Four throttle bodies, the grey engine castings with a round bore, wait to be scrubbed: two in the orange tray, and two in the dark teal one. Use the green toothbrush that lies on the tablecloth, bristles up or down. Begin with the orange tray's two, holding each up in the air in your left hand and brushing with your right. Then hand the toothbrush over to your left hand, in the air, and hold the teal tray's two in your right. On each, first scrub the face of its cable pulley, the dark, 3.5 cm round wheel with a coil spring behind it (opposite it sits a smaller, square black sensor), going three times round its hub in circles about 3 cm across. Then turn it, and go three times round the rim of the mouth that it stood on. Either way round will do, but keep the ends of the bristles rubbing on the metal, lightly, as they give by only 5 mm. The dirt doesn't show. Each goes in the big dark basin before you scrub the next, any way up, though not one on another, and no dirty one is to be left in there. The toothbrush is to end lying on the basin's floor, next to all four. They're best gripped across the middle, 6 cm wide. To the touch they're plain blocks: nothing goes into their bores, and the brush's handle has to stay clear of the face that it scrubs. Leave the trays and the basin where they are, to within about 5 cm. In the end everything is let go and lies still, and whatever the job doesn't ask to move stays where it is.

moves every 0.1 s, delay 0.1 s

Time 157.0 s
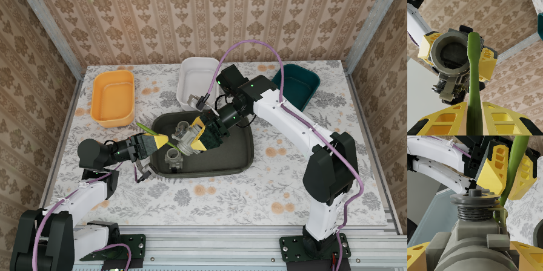C560 R483667342416529454478560577059 L467673345597489521496580559012

L503499495501503500490
L503499496501503500490
L502499497
L501499497
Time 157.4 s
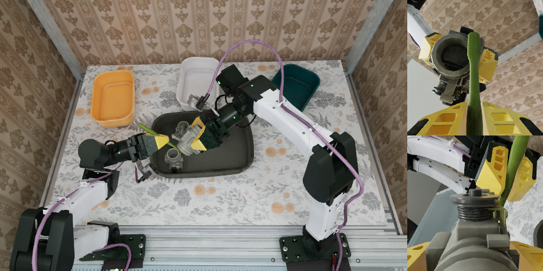C560 R483667342416529454478560577059 L468673344597489520497580560012

L501499497
L501500497
L500500498
hold
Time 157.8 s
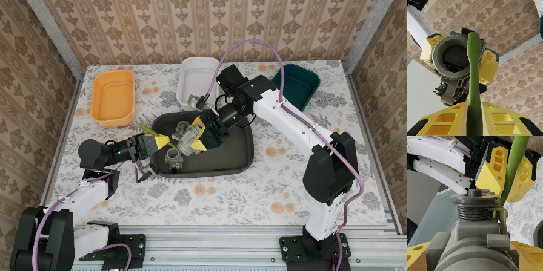C560 R483666342416529454478560577059 L468673344598489519497580560012

hold
hold
hold
hold
